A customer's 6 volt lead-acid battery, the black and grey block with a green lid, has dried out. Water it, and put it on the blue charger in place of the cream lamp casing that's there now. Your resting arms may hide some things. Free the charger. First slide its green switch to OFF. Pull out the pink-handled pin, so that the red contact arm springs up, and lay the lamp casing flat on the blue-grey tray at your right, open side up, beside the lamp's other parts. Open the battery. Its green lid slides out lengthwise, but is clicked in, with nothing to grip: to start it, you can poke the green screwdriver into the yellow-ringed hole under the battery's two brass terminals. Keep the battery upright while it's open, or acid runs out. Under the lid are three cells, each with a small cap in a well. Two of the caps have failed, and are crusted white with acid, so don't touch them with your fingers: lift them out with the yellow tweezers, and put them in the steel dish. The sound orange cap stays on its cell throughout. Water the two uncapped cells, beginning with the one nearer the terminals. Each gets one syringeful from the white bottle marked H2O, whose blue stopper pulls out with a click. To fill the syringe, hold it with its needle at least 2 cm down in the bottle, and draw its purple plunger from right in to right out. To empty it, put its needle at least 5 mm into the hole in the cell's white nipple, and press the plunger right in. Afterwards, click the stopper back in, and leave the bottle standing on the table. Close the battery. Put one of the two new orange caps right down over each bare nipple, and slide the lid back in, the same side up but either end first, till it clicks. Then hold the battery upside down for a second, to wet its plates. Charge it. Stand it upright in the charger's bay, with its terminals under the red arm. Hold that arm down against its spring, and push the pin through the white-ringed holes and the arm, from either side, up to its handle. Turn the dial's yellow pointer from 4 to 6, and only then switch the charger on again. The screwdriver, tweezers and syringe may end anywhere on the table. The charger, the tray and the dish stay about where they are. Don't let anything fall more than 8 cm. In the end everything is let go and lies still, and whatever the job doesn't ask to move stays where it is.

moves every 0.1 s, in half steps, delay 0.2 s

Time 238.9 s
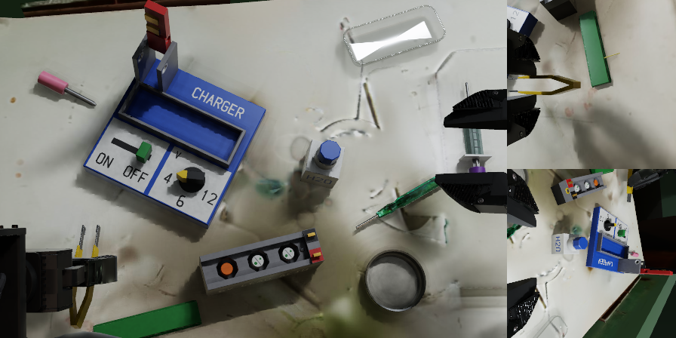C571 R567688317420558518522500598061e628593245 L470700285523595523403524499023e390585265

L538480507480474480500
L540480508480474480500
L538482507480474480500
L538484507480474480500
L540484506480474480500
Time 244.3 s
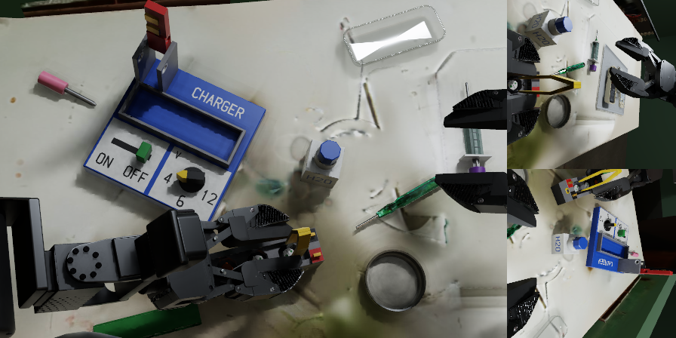C571 R567688317420558518522500598061e628593245 L527694290588542522525499403022e398624257

L498504498500500500504
L498504498
L498504498
L498504498
L498504498
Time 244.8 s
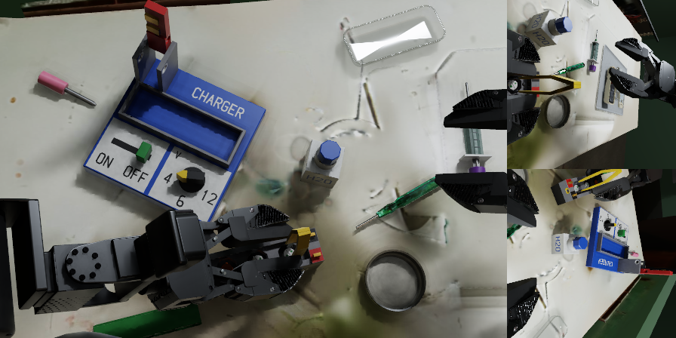C571 R567688317420558518522500598061e628593245 L527694290588541522525499403022e398624257

L498504498
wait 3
L498492498
L498480500
L500470500
L505464503
L517454503
L529446500
L553458491
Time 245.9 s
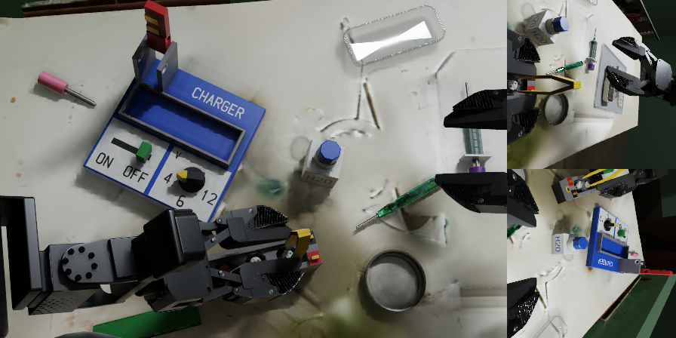C571 R567688317420558518522500598061e628593245 L527690289588543522525499403022e398623257

L573476485
L576488481
L570502484e553540510
L568516484e556546503
L570520484
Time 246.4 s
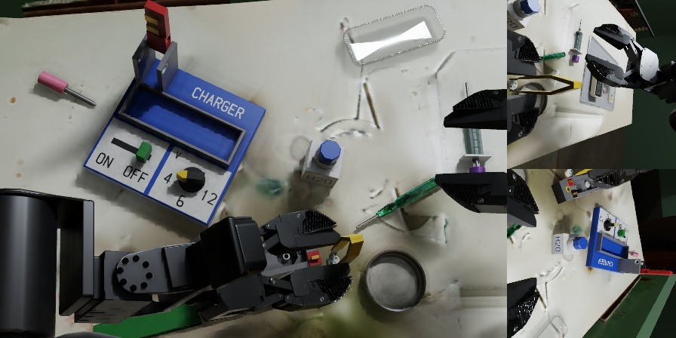C571 R567688317420558518522500598061e628593245 L540685286588542522525499403022e405626262

L560526486
L547530491
L535530493
L529522492
L520518496
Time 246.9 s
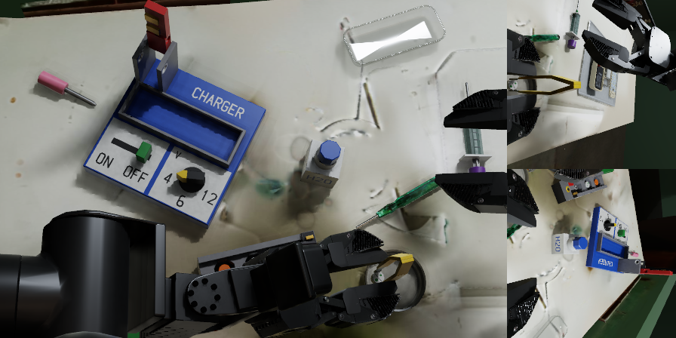C571 R567688317420558518522500598061e628593245 L554693282588542522525499403022e417634262

L510516500
L506516501
L506510499
L506508499
L504506499
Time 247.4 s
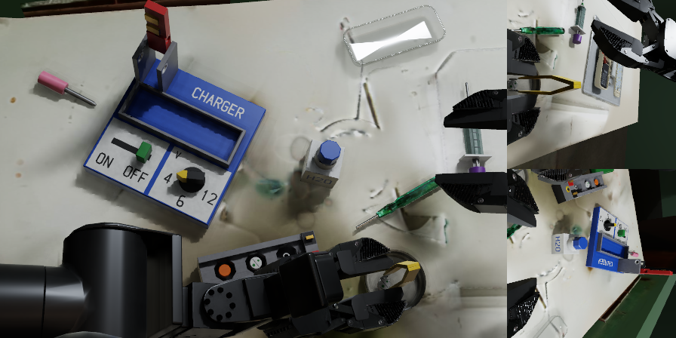C571 R567688317420558518522500598061e628593245 L557699282588542522525499403022e421638261

L504508499
L504508499
L504504499500500500514
hold
L502498500500500500496e498506492
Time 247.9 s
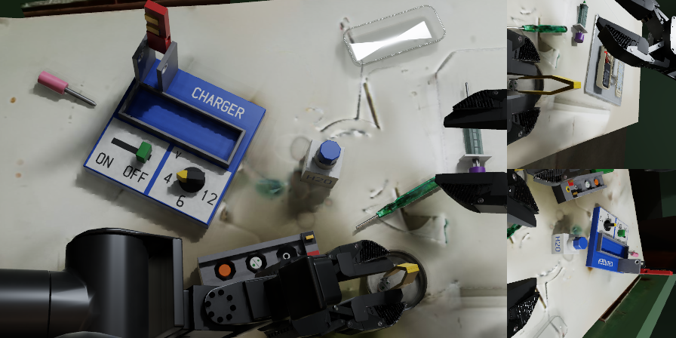C571 R567688317420558518522500598061e628593245 L557701282588542522525499403023e422639260

L502496502500500500491e498506492
L503494504500500500491
L503492504
L502492502
L502492502
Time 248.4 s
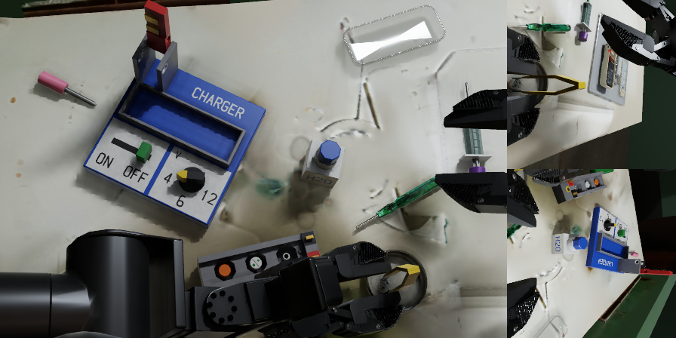C571 R567688317420558518522500598061e628593245 L557702281588543522525499403024e422640259

L503492504
L503492504
L503492504
L503492504
L503492504
L502492502
L502494502
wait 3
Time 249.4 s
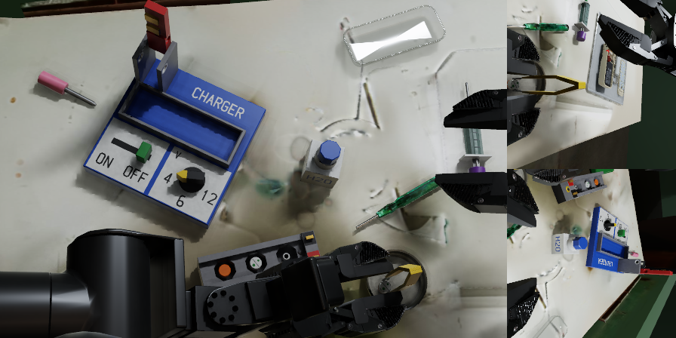C571 R567688317420558518522500598061e628593245 L557702281588543522524499403023e422639260

L500478502
L500458502
L485438505
L469432508
L447444513
L439458512e436474484
L431470512e434476475
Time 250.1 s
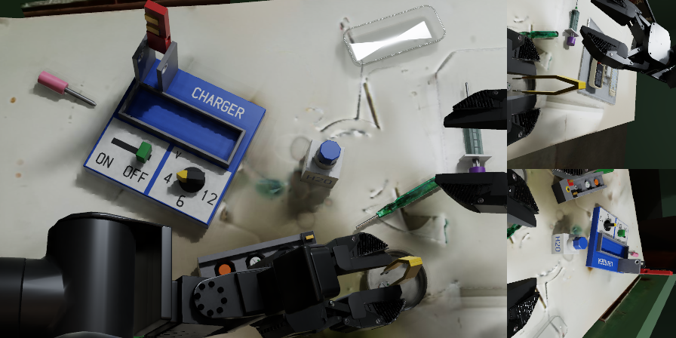C571 R567688317420558518522500598061e628593245 L553690282588543522524499403023e416635261

L458480506
L456486507
L442486508
L425486515
L455492509
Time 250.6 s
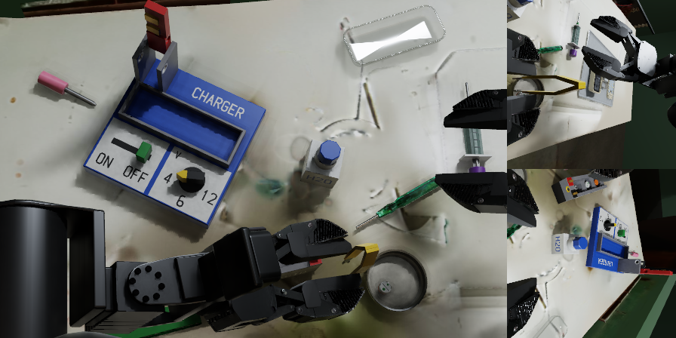C571 R567688317420558518522500598061e628593245 L540684284588543521524499403023e403629257

L458500506
L454502505
L445508509
L458506506
L470504502e481496477
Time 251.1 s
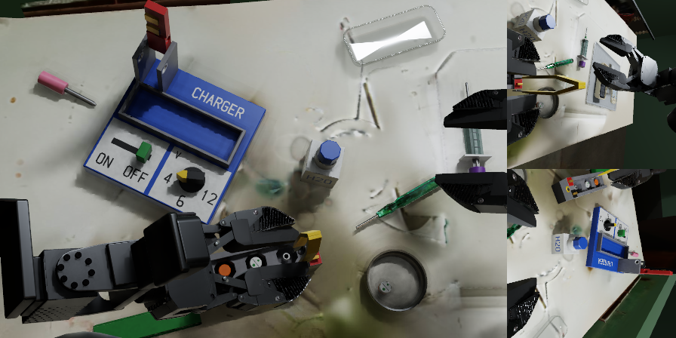C571 R567688317420558518522500598061e628593245 L526683286588543522525499403023e393623252

L480512502502500498500e490504480
L486516501
L488522500
L489520498
L491518498
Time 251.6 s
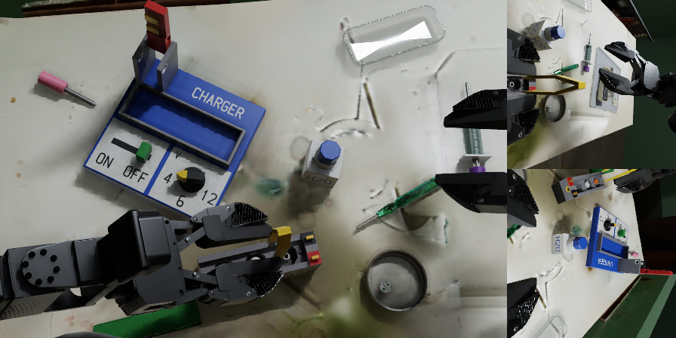C571 R567688317420558518522500598061e628593245 L520684287588541522525500403023e390622248

L491516498
L491516498
L491514498
L493510497
L498508498
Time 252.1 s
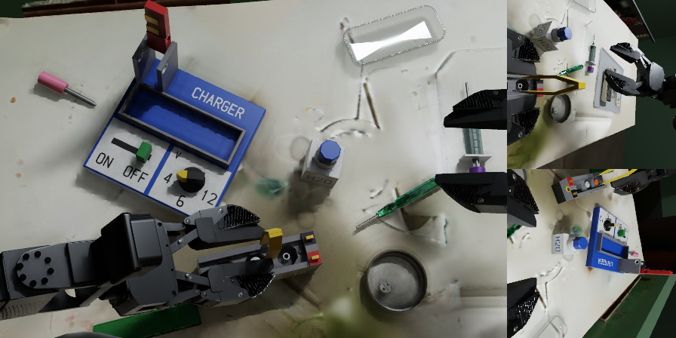C571 R567688317420558518522500598061e628593245 L519687288588541522525500403023e390622247

L500506498
L499504496
L501502496
L501502496
L501504496
L501504496
L501502496
L499502496
L499502496
L501502496
L501502496
L501502496
L501502496
L499502496
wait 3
L495508497498502502500
L491514494
L489518498499502504500
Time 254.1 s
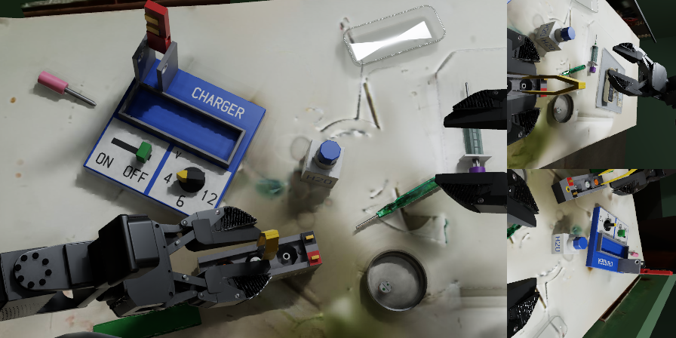C571 R567688317420558518522500598061e628593245 L518688287588542522524500403023e390622247

L492520500
L496514501
L498512500
L500514500
L500514500
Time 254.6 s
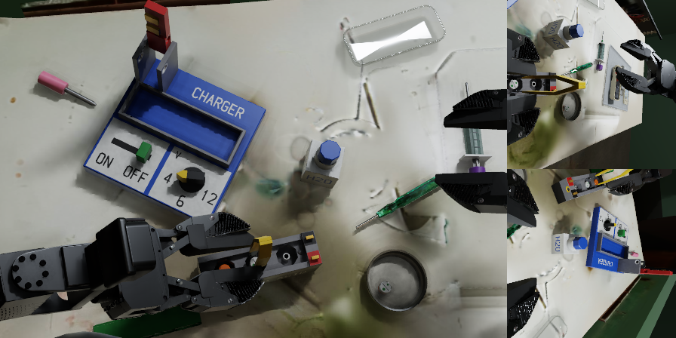C571 R567688317420558518522500598061e628593245 L516692286588544521523499403023e390623247

L500512500
L500512500
L500512500
L502508500500502500493
L502504500500502500493
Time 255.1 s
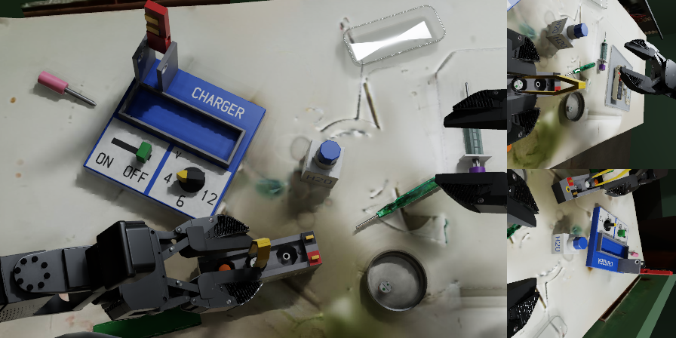C571 R567688317420558518522500598061e628593245 L516695286588544521523499403023e390624247

L500502502500500500494
L500502502500500500494
L500502502500500500494
L500502500500500500504
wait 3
L500490500
L500480500
L500470502
L501466506
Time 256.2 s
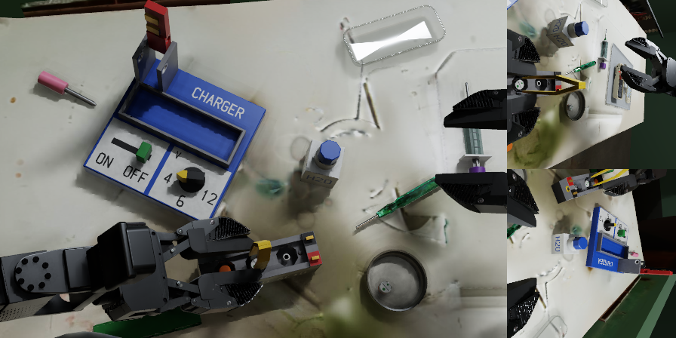C571 R567688317420558518522500598061e628593245 L516694286588544520522499402022e391624247

L516460507
L532454506
L557464501
L571478498
L576488495
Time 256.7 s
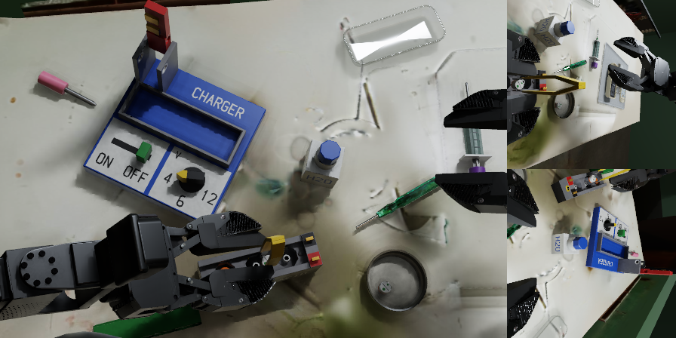C571 R567688317420558518522500598061e628593245 L520687286588544520523499403022e391622249

L575494497
L573504499e557542519
L573508498e560544512
L547504499
L545508501
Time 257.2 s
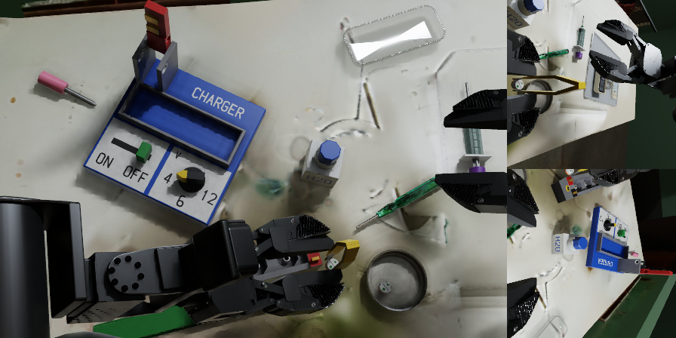C571 R567688317420558518522500598061e628593245 L539686284588544520522499402022e403630255

L556520503
L573522496
L544514495
L534522497
L535532501
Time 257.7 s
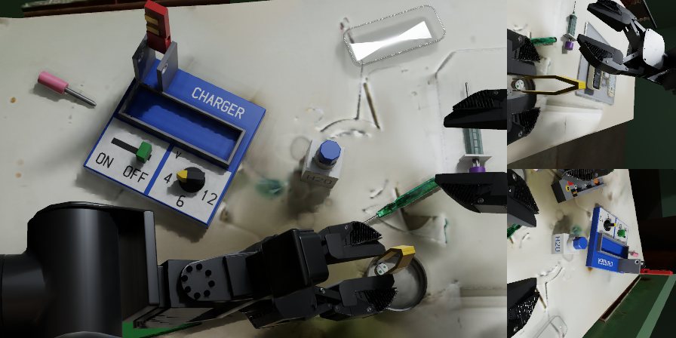C571 R567688317420558518522500598061e628593245 L553689283588543520522499402022e415637258

L540530496
L532524496
L518524498e524518487
L510524500e515516485
L505520503
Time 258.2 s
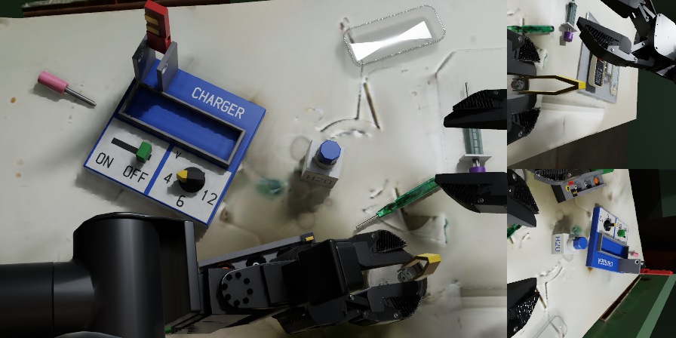C571 R567688317420558518522500598061e628593245 L561696283588543520522499402022e423641258

L505512503
L503512504
L500512502
L500514500
L502514500
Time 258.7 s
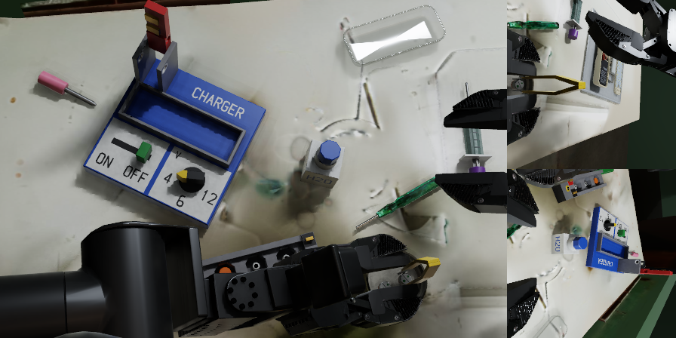C571 R567688317420558518522500598061e628593245 L562700283588543520522499403022e426643256

L502510500
L500504500500500502514
hold
L500498500500500500496
L502496502500500500491
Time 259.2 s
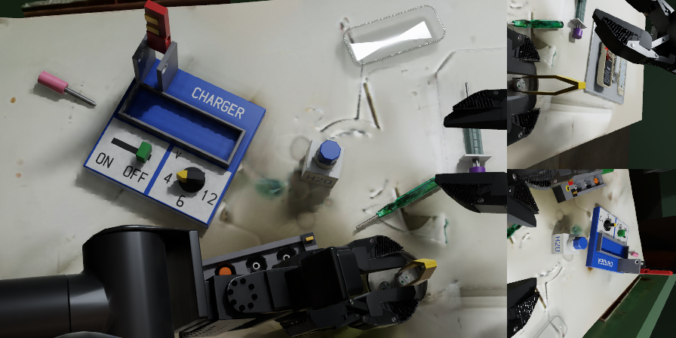C571 R567688317420558518522500598061e628593245 L561703283588544520522499403027e426644255

L500496502500500500491
hold
hold
hold
hold
